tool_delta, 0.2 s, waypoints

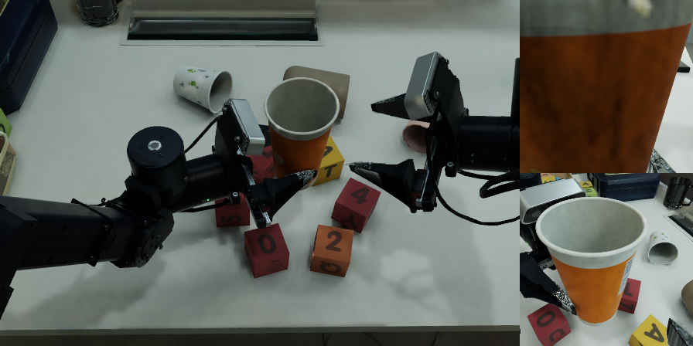R 136 481 375, -87 36 34, 36 -2 93, 88. L 55 552 401, 94 0 34, 34 -1 -94, 67. Camera 703, 1 83 56, 100 -2 0

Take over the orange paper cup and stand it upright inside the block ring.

R502497500501501500500 L500499501501500500493
